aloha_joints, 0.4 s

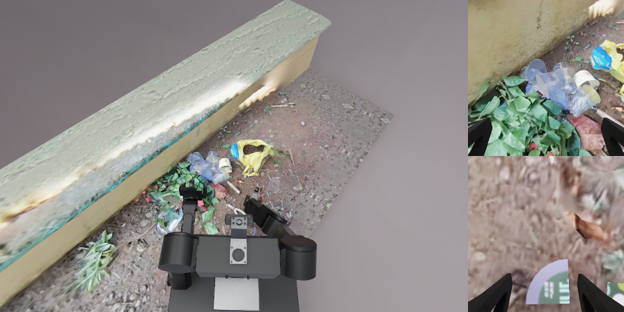R joints -32 -3 61 -24 -76 -36 6, 471 -115 22, 47 -16 -87, -33 -94 -1, 59. L joints -5 -6 1 105 4 0 -33, 439 238 325, 92 1 -38, 0 -100 -4, 99. Camera -165 29 1596, 53 0 -85, 3 -100 2
[-0.082, -0.104, 0.011, 1.833, 0.067, 0.005, -0.574, 0.99, -0.561, -0.045, 1.065, -0.421, -1.325, -0.636, 0.100, 0.59]

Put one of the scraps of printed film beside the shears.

[-0.082, -0.104, 0.011, 1.833, 0.067, 0.005, -0.574, 0.99, -0.530, -0.035, 1.062, -0.439, -1.327, -0.633, 0.096, 0.61]
